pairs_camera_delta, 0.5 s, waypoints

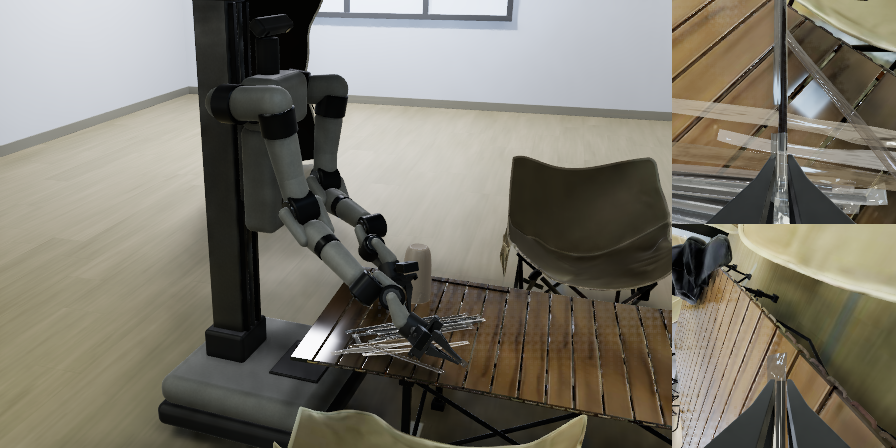R 260 293 1550, 80 57 -18, -57 82 4, 7. L 173 221 1748, 30 88 -37, -91 15 -38, 7. Base. Camera 875, 0 -94 -34

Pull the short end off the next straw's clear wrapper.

R: position x=+0 y=+2 z=+2 rotation rx=+0.1 ry=-0.4 rz=+0.1 grip=-5 | L: position x=-6 y=-3 z=+13 rotation rx=+0.2 ry=-0.1 rz=+0.4 grip=-5 | base forward=+0 left=+0 turn_left=+0.0
